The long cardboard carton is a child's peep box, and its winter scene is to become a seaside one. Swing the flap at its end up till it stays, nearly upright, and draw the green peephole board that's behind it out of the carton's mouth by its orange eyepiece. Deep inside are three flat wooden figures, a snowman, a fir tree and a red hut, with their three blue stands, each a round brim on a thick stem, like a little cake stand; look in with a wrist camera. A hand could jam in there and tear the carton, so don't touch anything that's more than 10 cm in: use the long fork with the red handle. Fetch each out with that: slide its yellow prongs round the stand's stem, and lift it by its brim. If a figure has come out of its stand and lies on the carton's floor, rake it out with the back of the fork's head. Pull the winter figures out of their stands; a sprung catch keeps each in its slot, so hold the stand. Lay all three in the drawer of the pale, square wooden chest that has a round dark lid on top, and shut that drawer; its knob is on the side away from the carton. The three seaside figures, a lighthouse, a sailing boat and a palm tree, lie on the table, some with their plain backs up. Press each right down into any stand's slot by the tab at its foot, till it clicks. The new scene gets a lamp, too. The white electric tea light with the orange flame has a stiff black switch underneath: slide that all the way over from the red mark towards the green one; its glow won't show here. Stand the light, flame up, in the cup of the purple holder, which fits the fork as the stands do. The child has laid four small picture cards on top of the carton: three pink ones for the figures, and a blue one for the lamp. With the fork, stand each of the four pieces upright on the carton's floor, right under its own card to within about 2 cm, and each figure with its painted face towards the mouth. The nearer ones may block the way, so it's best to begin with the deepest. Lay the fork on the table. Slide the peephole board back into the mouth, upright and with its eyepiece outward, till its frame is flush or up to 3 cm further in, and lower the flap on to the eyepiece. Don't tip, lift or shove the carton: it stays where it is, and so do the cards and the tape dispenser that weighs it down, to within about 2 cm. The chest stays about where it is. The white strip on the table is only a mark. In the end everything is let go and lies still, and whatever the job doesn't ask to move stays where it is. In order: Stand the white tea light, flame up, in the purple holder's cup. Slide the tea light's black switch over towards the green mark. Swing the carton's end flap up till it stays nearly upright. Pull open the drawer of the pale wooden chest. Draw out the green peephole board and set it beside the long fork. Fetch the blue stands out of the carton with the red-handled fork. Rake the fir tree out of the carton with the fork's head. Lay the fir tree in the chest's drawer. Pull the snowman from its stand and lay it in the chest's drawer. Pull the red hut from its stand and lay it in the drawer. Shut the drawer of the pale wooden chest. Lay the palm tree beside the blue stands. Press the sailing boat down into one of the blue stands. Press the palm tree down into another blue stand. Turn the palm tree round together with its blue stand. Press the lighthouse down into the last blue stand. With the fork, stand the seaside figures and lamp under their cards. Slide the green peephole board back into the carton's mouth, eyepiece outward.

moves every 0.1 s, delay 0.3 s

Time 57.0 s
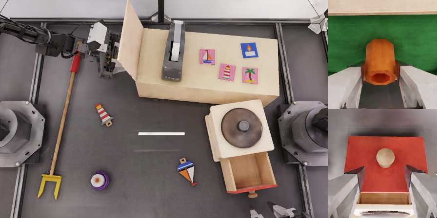C572 R562675242491583555401500483044 L480684350593536490489501401032

R499497497
R500497497
R500497497
R500497497
R499497498
R500497497 L497501500
R499498498 L494500500
R500498498 L494501500
R499498499 L492500500
R500498498 L490501500
R500498498 L489500501
R500498498 L491500500
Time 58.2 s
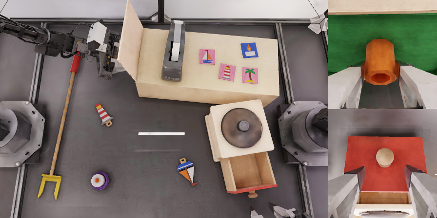C572 R562675241490584554402500483044 L480684350593536490488501401032

R500498498 L494500500
R499498499 L495500499
L495500499
L495500499
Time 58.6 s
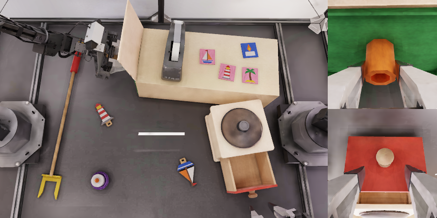C572 R562675241490584554402500483044 L478684351593536489488500401032

L495500499
L495500500
L495500499
L495499500
L495499500
L495499499
L496499500
L496499500
L495500499
L496499500
L496499500
L496500500
L495500499
L496500500
L496500500
L496499500
L496500500
L496500500
L496499500
L497499500
L498499500
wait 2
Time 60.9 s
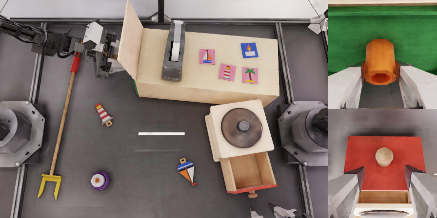C572 R562674241490584553402500482044 L477684351593536490489500401032

L496499499
L493499500
L490499501
L490500501
L492500501
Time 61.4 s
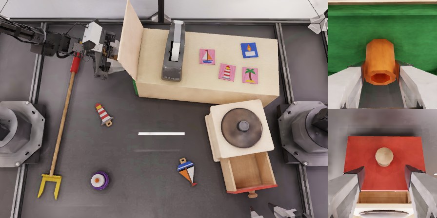C572 R562674241490584553402500482044 L477684351593537490489500401032

L492500501
L492499501
L492499500
L496498500
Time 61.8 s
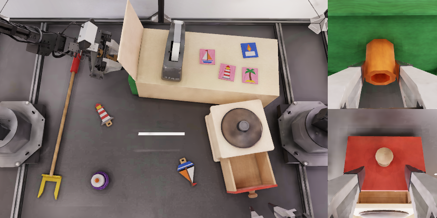C572 R562674241490584553402500482044 L473684351593537490489500401032

L498498499
L500498499
L501498499
hold
